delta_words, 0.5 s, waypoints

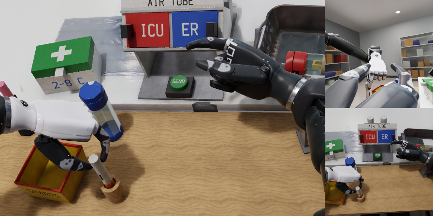R -63 507 513, -87 -45 -19, -26 8 96, 37, tips 8 91 166, 8 147 177, -5 102 119, -25 104 120, -43 106 119. L -245 613 411, 17 96 -22, 87 -4 50, 13, tips -17 91 164, -17 133 174, -2 100 118, 18 103 120, 36 106 119. Camera 693, -17 76 63, 98 22 0

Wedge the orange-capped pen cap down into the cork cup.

R right 0 tipaway 0 open 5t500501500i500500500 L down 17 near 1 tipaway 0 close 13t500500500
